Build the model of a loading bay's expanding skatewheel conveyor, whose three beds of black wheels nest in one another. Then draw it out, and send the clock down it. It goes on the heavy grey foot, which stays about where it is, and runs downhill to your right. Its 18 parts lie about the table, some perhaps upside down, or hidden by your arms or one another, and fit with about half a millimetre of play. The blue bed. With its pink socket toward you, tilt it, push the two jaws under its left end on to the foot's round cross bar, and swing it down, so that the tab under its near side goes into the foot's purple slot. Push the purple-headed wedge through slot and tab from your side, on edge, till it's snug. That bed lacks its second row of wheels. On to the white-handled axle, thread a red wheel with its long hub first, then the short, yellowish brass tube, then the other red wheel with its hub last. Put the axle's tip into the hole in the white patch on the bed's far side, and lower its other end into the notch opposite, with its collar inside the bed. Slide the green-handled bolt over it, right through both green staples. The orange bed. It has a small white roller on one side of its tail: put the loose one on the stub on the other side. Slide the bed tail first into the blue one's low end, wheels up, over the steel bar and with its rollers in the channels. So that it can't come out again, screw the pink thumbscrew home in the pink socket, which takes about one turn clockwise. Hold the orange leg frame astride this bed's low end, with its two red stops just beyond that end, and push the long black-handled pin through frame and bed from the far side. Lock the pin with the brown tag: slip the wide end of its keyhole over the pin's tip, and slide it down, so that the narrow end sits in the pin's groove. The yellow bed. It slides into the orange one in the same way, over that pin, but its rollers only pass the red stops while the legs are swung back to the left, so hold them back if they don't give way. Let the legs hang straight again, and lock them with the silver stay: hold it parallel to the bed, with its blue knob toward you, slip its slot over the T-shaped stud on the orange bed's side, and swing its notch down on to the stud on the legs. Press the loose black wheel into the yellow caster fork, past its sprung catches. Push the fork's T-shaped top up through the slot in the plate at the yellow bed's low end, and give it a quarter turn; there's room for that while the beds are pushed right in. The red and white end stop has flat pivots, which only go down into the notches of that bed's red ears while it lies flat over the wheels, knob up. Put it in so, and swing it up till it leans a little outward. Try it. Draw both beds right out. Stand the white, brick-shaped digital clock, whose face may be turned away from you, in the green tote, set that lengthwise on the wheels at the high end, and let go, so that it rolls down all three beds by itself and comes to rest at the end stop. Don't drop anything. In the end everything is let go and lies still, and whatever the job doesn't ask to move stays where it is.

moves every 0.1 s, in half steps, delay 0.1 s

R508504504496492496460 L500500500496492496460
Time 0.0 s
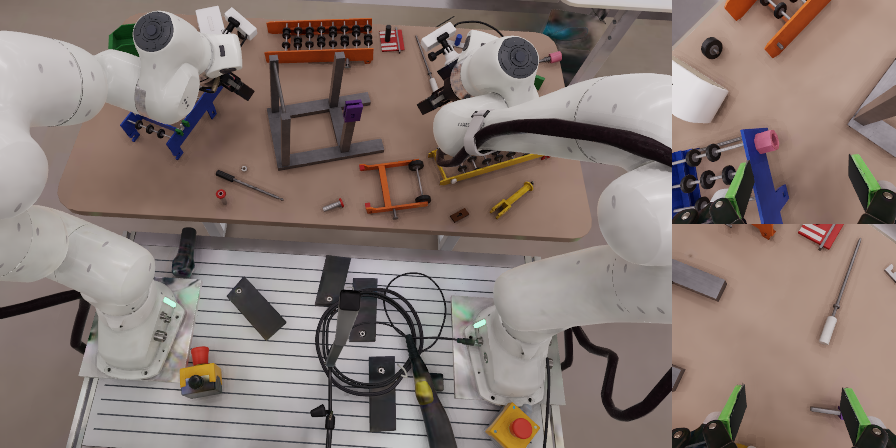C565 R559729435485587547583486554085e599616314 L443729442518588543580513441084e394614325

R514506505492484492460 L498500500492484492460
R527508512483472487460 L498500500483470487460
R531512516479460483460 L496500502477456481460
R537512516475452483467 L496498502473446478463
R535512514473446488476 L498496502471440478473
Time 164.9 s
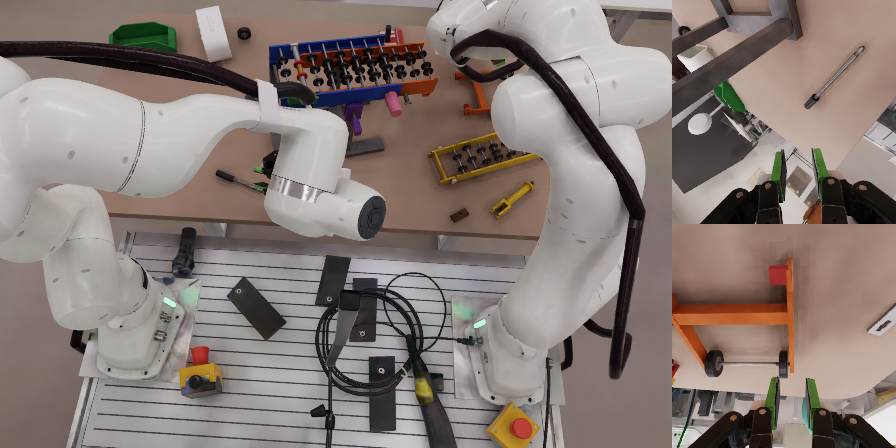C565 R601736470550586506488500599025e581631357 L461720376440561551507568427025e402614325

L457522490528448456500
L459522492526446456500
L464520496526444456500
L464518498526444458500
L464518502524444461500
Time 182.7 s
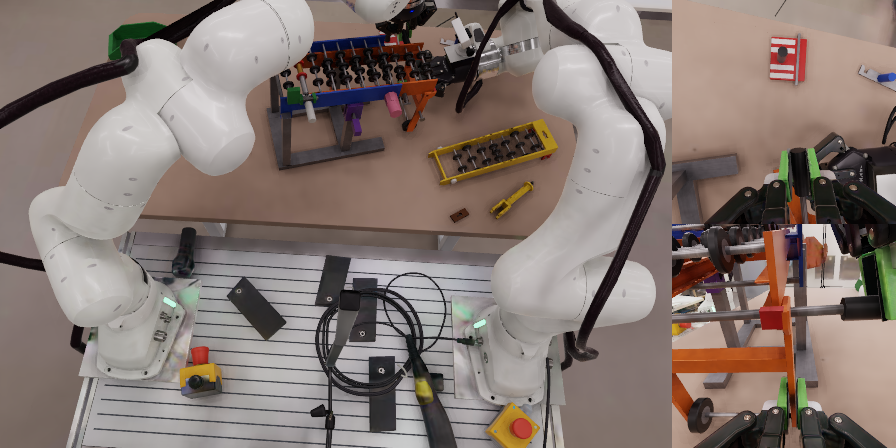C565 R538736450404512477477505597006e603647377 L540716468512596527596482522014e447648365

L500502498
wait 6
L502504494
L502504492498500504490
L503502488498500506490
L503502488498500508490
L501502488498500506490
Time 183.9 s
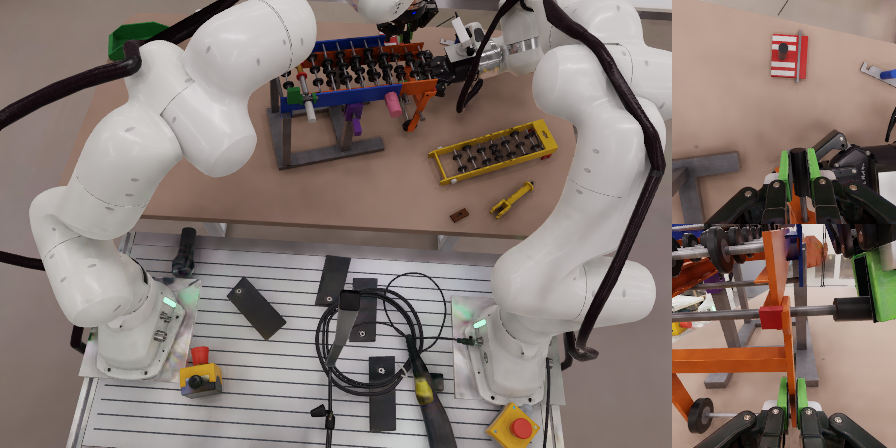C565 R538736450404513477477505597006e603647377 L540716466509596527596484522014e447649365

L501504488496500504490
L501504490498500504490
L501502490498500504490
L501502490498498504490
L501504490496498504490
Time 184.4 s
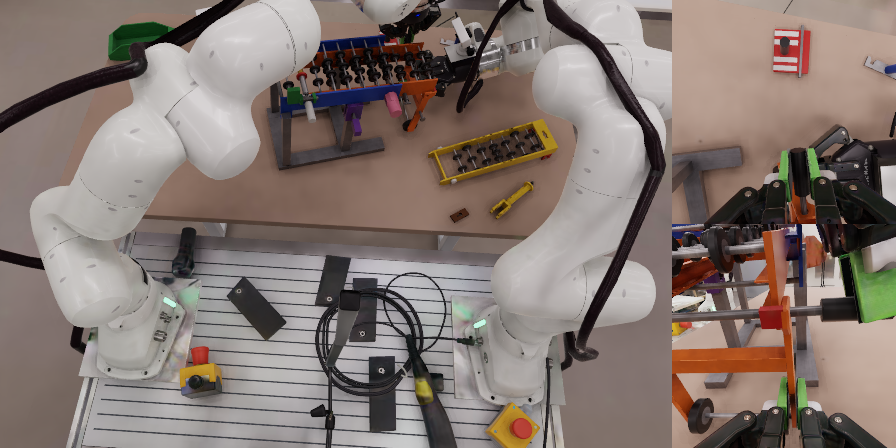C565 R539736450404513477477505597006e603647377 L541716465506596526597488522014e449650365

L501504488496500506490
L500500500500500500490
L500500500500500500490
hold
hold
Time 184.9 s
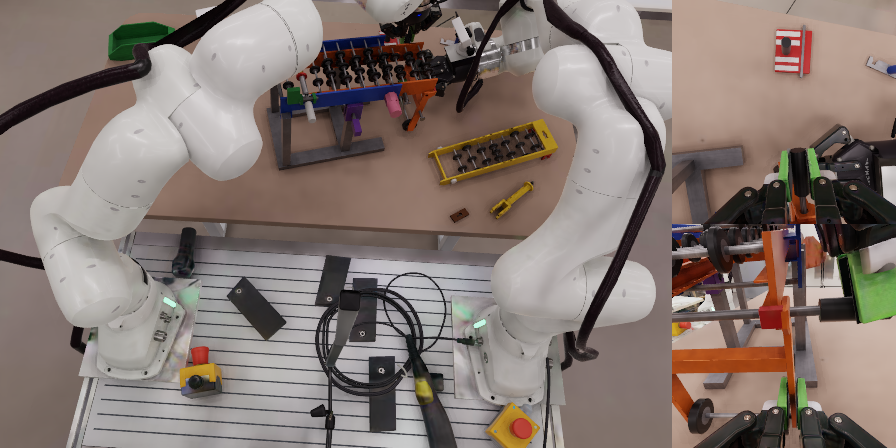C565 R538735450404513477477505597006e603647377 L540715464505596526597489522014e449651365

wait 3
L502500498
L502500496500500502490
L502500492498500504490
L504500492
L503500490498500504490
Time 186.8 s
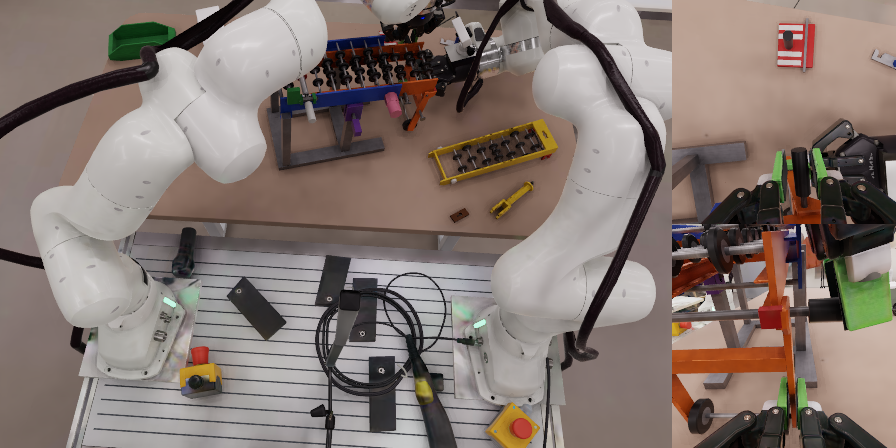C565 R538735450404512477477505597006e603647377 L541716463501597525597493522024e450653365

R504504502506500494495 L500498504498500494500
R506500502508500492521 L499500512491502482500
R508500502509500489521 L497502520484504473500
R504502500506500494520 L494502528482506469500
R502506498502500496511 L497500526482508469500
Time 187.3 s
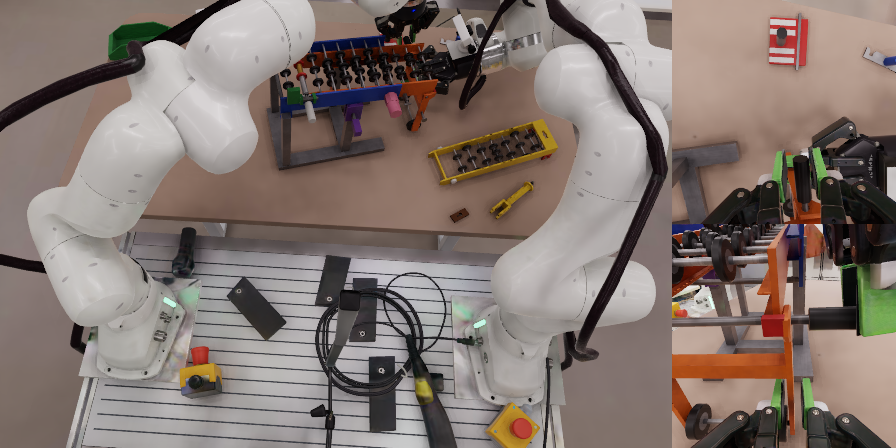C565 R540735451404519478477500597020e603645375 L540717465514598517596482522024e447651368

R508508500 L503500518487506475500
R518504505 L501498514491504480500
R534498498 L502496504495502490476
R543496490 L502494502500500496476
R544498459 L502494502502500498479
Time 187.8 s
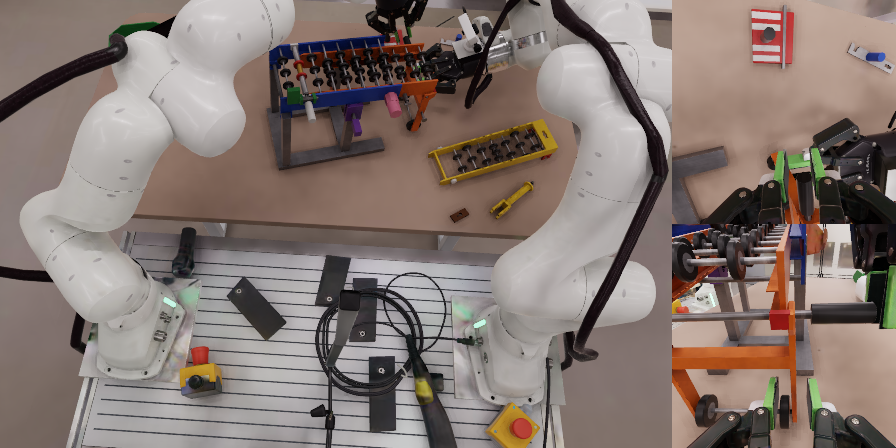C565 R546734451404519478478501597027e604643373 L540717468530595506593469521011e442650373

R536498432 L502496502502500498489
R525502408 L500496504
R521504405 L502496504
R507508417 L502494504
R496510432 L502496504
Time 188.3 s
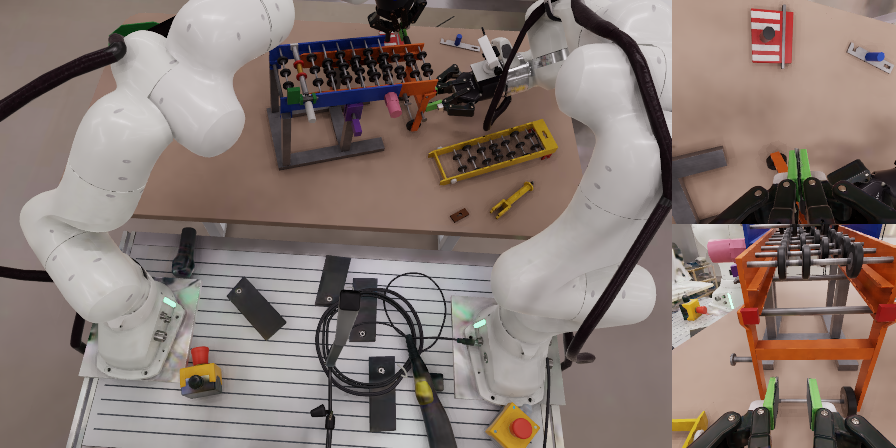C565 R552733432404519478477501597027e606635366 L540717468531595507593469521000e442649372

R480510459 L502496504
R471512476 L502496504
R471510492 L502496504
R480508495 L500496504
R494504498502502500474 L500496504
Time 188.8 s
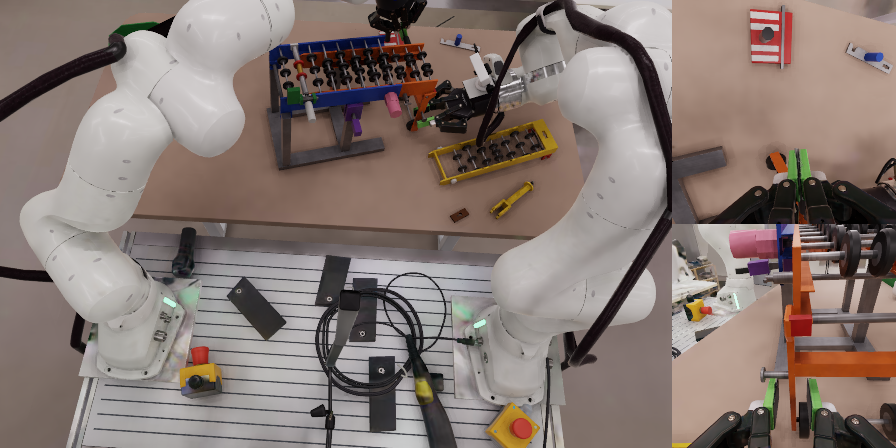C565 R546735424405519477477501597027e604632361 L540717469531595507592468521000e442649372

R500504500502500500474
R500504500502500498476
R500504500500500498485
R500504500500500498494
R500504500500500500494
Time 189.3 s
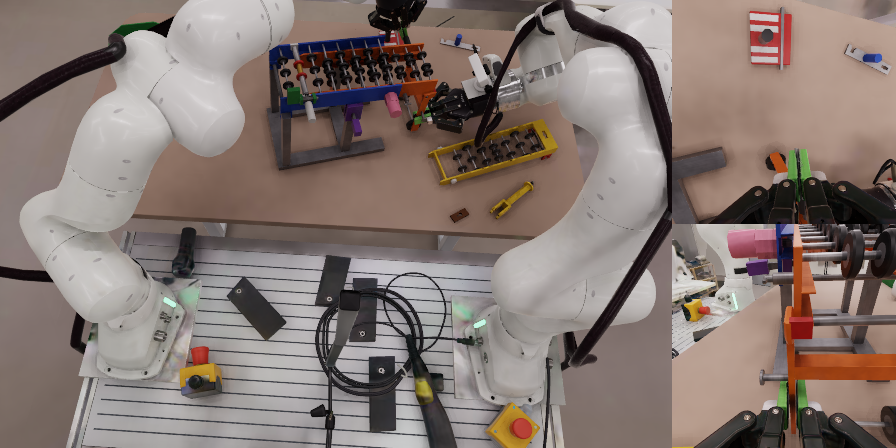C565 R546735424404519478477500597006e604631361 L540717469531595507592468521000e442649372

R500504500500500500495
R500504500
R500504500
R500504500
R500504500
R502504500
R502504500
R502504500
R502504500
R502504500
R500504500
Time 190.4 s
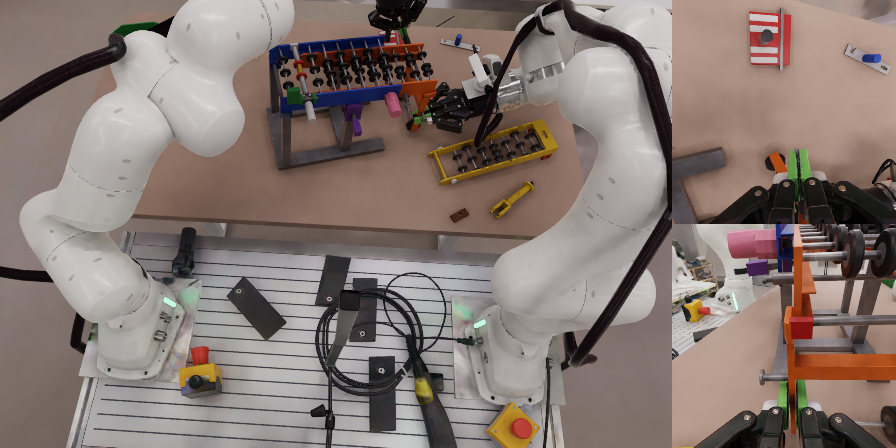C565 R546735424404519478477500597006e604631361 L540717469531595507592468521000e442650372

R500504500
R502502498498500498495 L502502498
R502500496 L504504496
R502498496 L504504494
R502496496 L502502496
R502496498 L500500496
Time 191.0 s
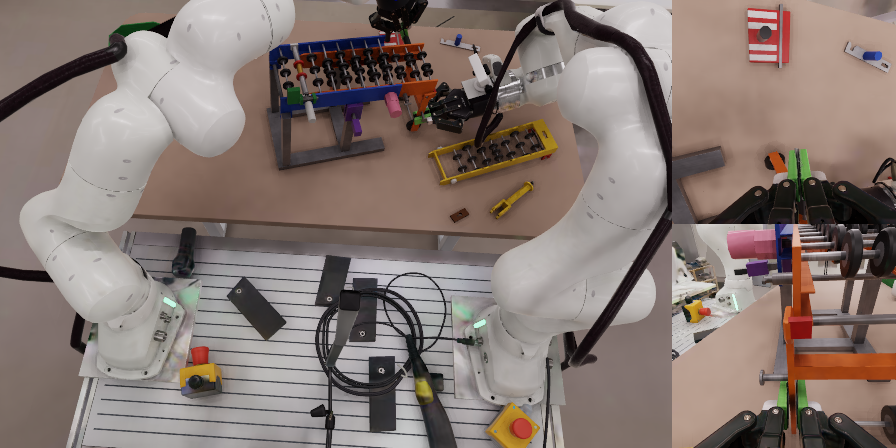C565 R546735424404519478478501597006e604631361 L541717468531595507592468521000e442650372

R502498498 L500498496
R500500498 L500498496
R500502498 L500500496
R500504498 L500500496
R500504498 L502500494
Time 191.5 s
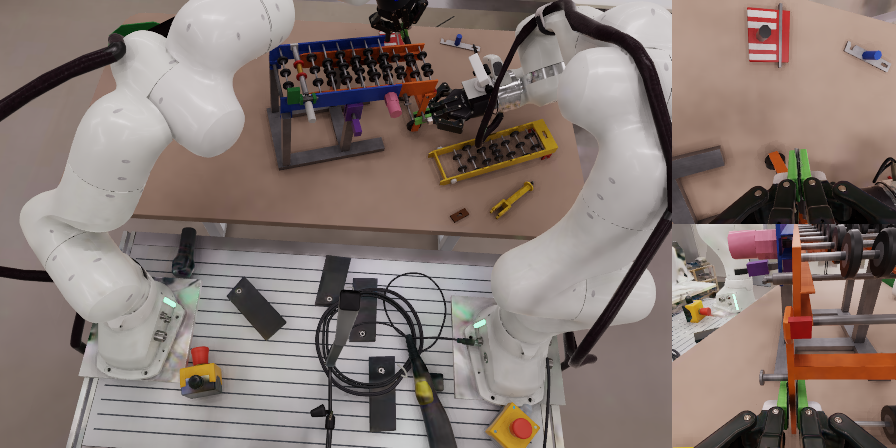C565 R546735424404519478478501597006e604631361 L541717468531595507592468521000e442649372

R500502498 L502500494
R500500498 L502500494
R500498498 L502500492
R500496498 L502500492
L500500494
R498498498 L500500494
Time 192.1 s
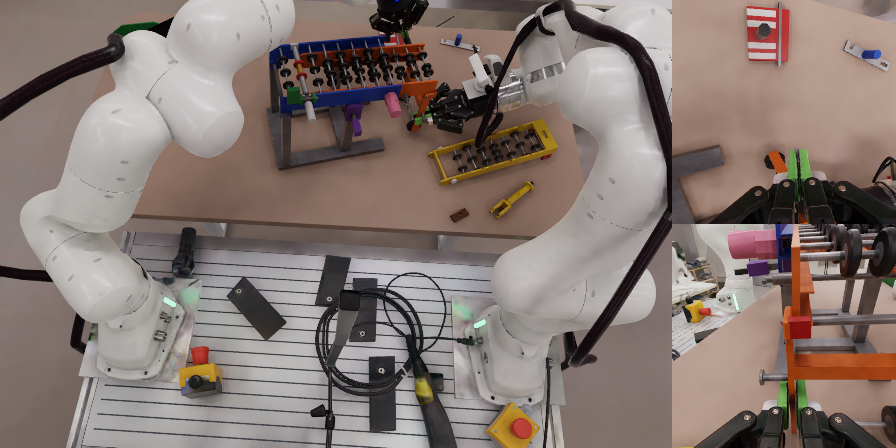C565 R546735424404519478478501597006e604631361 L541717467531595507592468521000e441649372

R498500498 L500500492
R498502498 L502500492
R498504498 L502500492
R500500500 L500500500
hold
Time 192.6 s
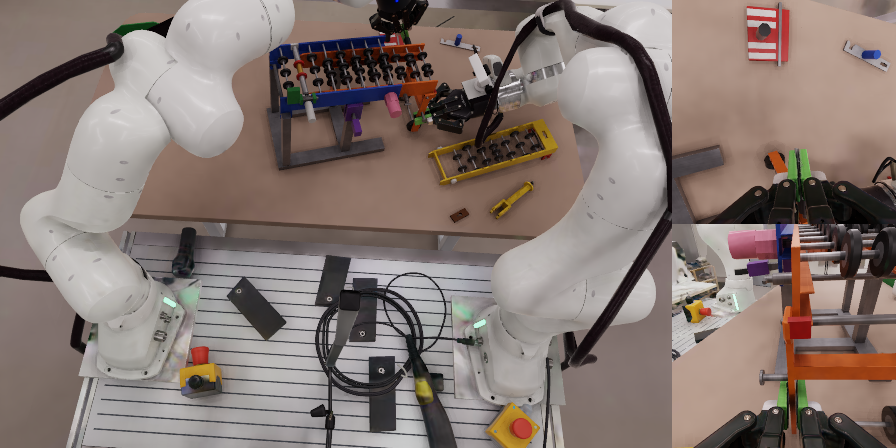C565 R546735424404519478478501597006e604631361 L541717467532595508592468521000e441648371

hold
hold
hold
R500498498498500500495 L500498502
R500496498496500498495
R502494498
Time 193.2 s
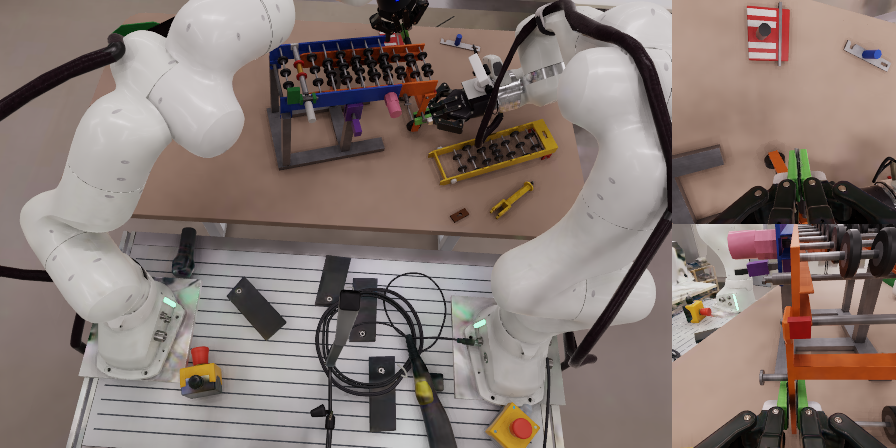C565 R546735424404519478478503597006e604631361 L541717467531595507592468521000e442649372

R502492498
R502494498
R500496498 L500500500
R500500498
R498502498
L500500498
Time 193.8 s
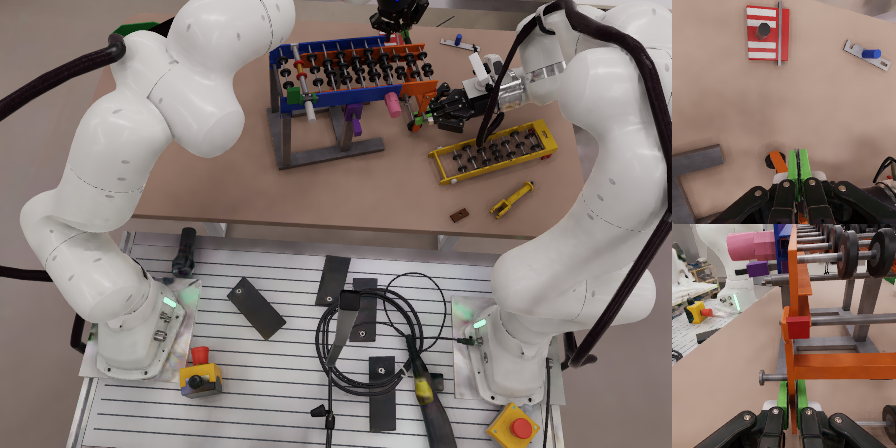C565 R547735423405520477478503597006e604631360 L541717467531595507592468521000e442649372

R498502498
R498500498 L500500496
R498498498 L500500496
R498494498 L502500494
R498492498 L502500494
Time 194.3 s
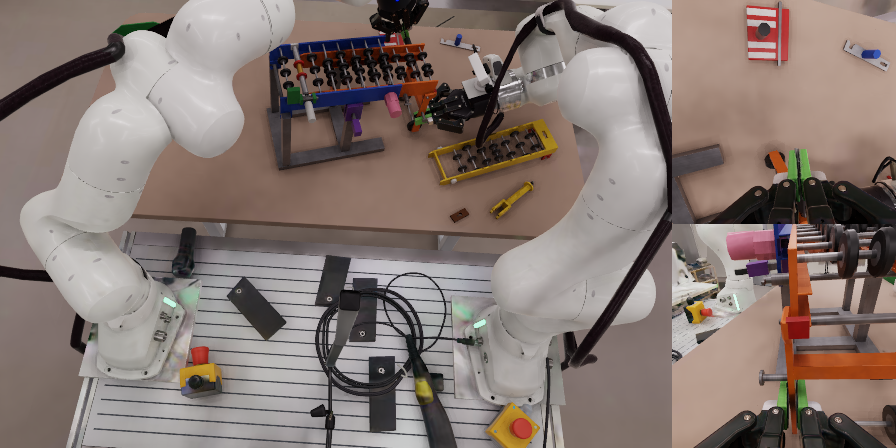C565 R546735423405520477478503597006e604631361 L541717467531595507592468521000e442649372

R498494498 L502500494
R496494498 L502500494
R496498498 L502500492
R496502498 L502500492
hold
R498502500 L498500500
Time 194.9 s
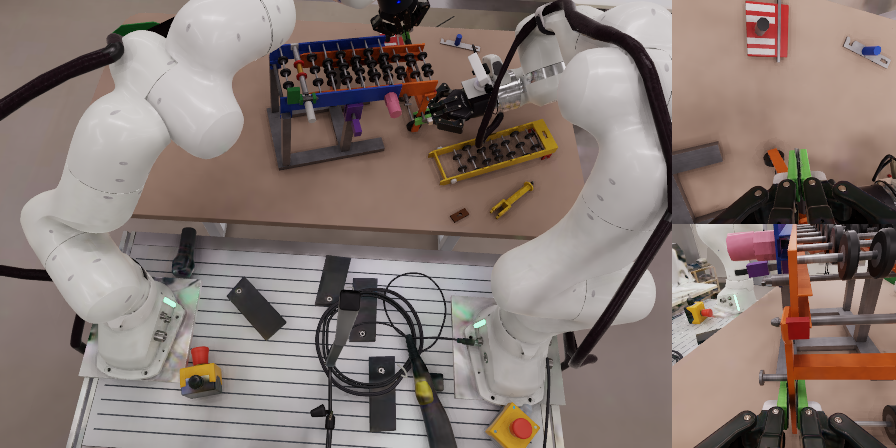C565 R546735423405520477478503597006e604631360 L541717466531595507592468521000e442648371

R498500500 L500500498
R500498500
R500496500 L500500496
R500494500
R502494500 L500500496
R502496500 L502500494
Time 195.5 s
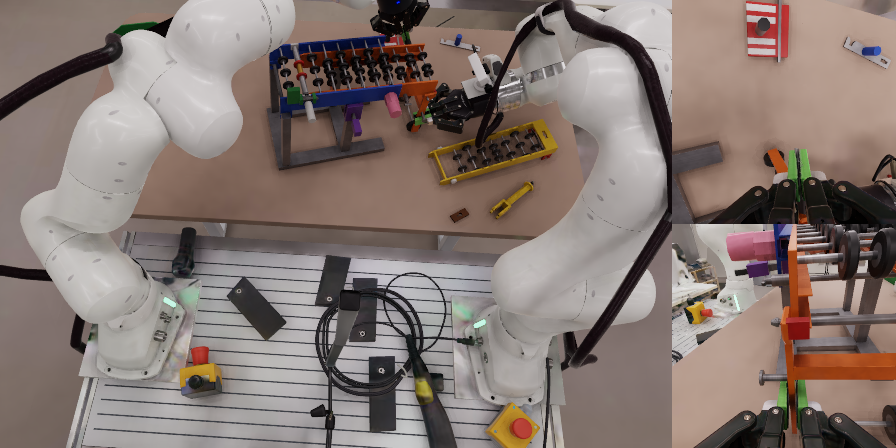C565 R546735423405520477478503597006e604631360 L541717466531595508592468521000e441648371

L502500492
R500498500
L500500496
L502500496
L502500496
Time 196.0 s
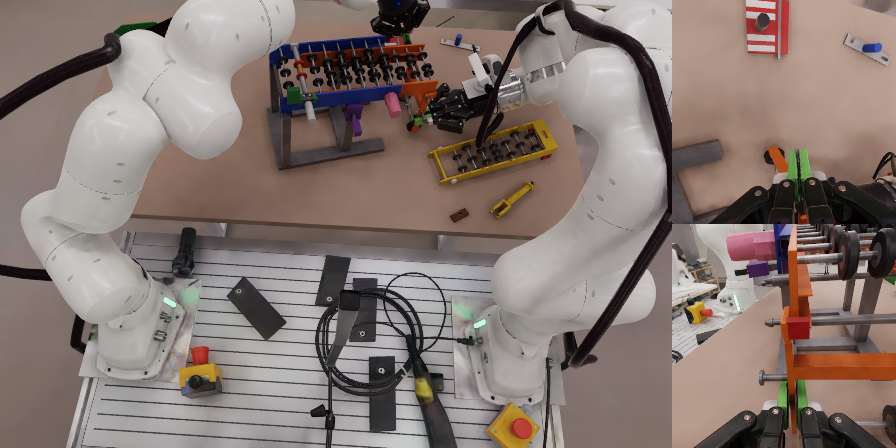C565 R546735423405520477478503597006e604631360 L541717465531595508592468521000e441647370

L502500496
L502500496
L502500496
L502500496
L502500496
L502500496
L502500496
R500498500500500500519 L502500496
R500500500500500500519 L502500496
R500500500500500500518
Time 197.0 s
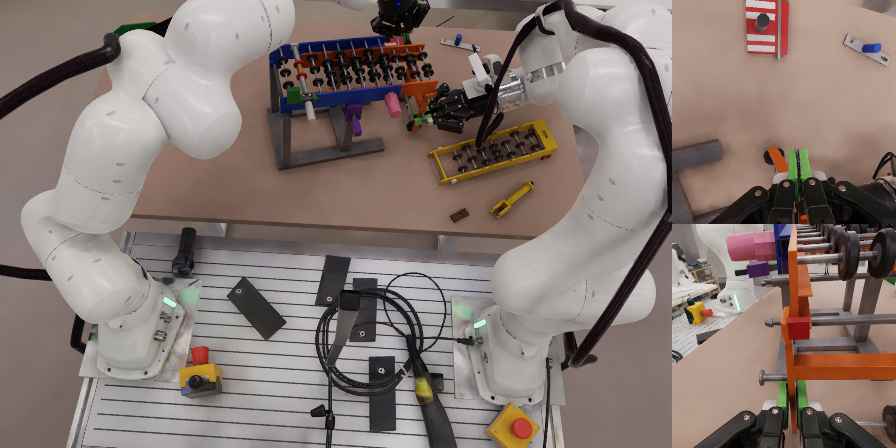C565 R546735423405520477477503597011e604631360 L541717465531595508592468521000e441647370

R502502500500500500509 L500500498
R506502500 L498498504
R510500501 L496494508
R522498505 L491480511
R531496508 L487468515
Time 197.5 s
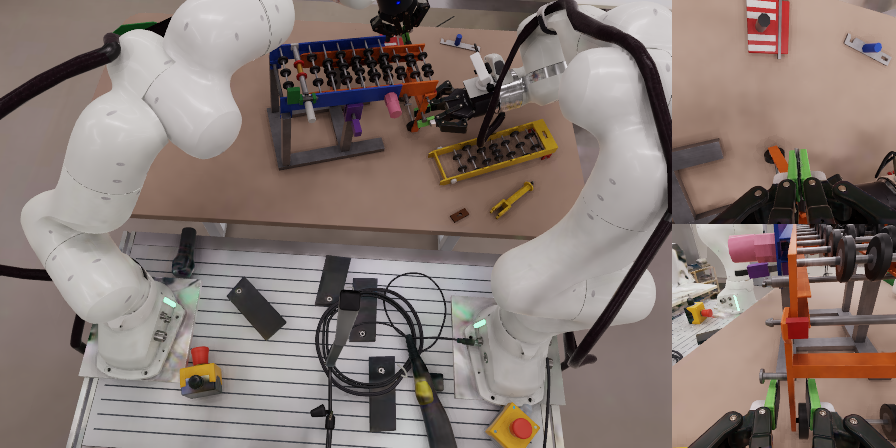C565 R548734424405520478478503597025e605631360 L541715465531595507592468521000e441646370

R539488524500500496500 L490448497504506502500
R540482540500498492500 L495434478506512506500
R532468570501496484500 L513428445509522512500
R523462591503496480500 L524434431509530514500
R506456608505496478480 L539452410511536515534
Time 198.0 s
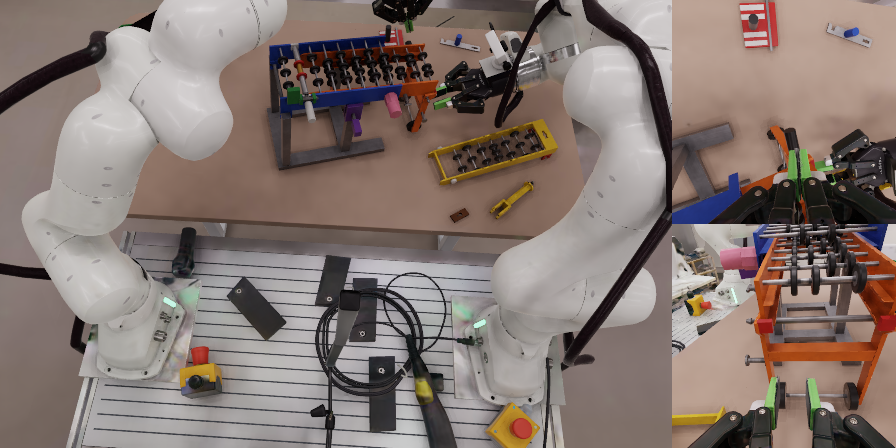C565 R557728435406527477477503597025e606632361 L542701457527596508596472507000e440642366

R492458611505496480480 L542466399511538517534
R476464602505500484478 L544488389511538515531
R465466590505502488488 L544502389511540513522
R458474565504502492500 L540524394514538507513
R455478551502502494500 L540534394516538501500
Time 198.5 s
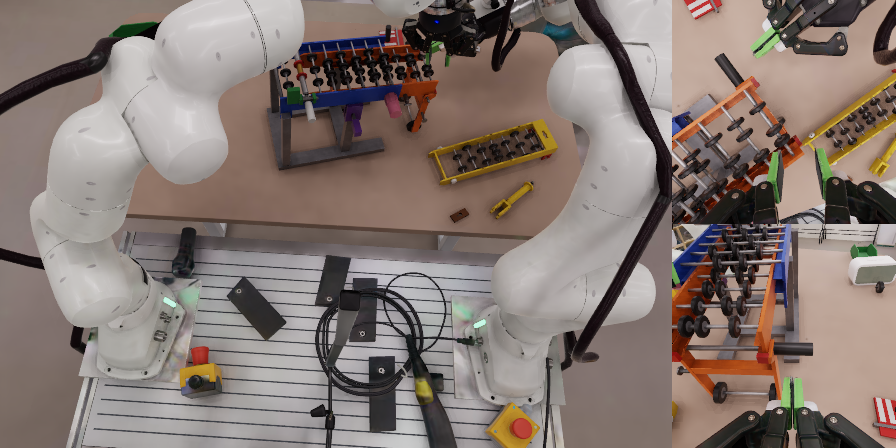C565 R550715462412543479477500597000e603637368 L555696425517598509593487466034e441636354

R458494530 L534552394520538495500
R461500518500502498500 L530558398521536489500
R466508508 L526570402525536485500
R470512504 L523576405525536485500
R480512499 L521582411525534485500
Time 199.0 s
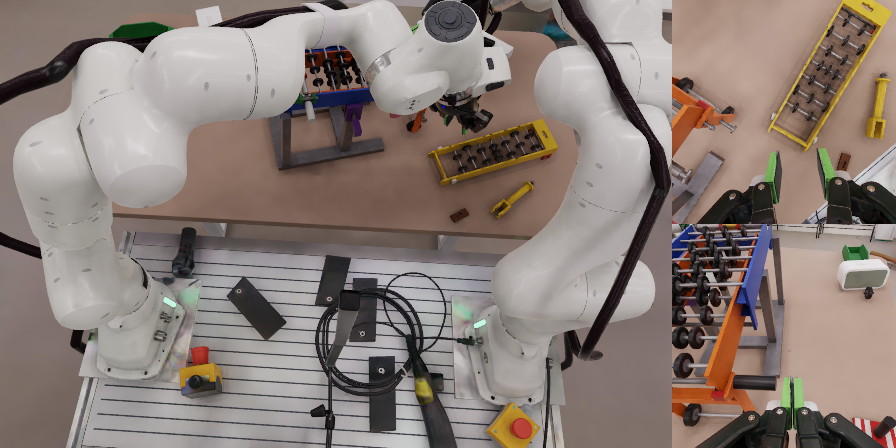C565 R541715466413544480478501597000e600639370 L564713395531593520574490433034e436628343

R488510499 L521582415525534485500
R496506500 L520578421523530485500
L518574429521526487500
L517558449517520489500
L518546459514516491500
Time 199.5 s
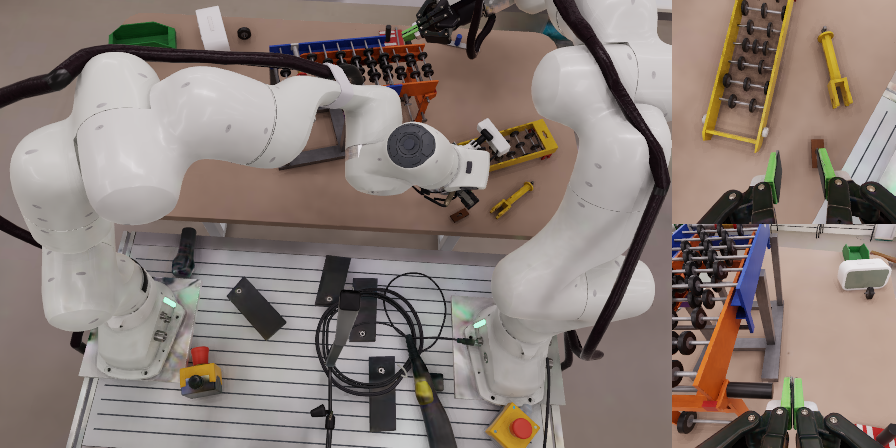C565 R539716466413544480478501597000e599639370 L568731375546585526553497416034e437628338

L513524481510510495500
L507514490506506498500
L504504502
L504500504
L504500506
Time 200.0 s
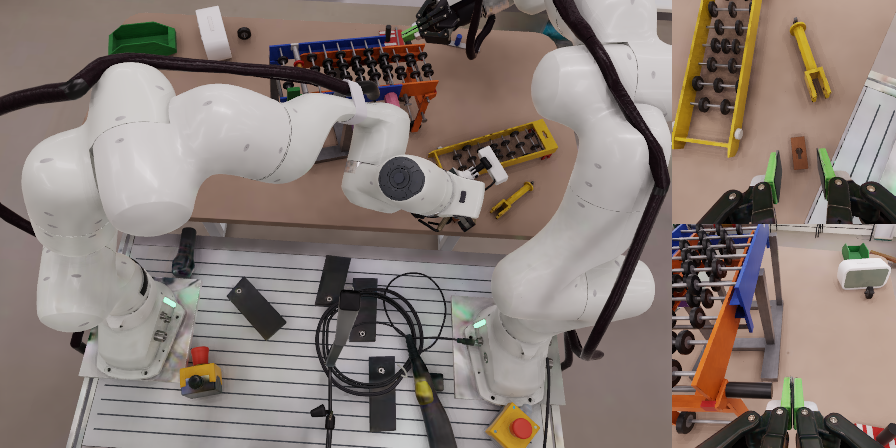C565 R539716466413544480478501598000e599639370 L570737370550582527547500412034e441630336

L504500504
L504500504
L504500504
L504500504
L504500504
L504500504
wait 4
L500512500
L500522500500498500500
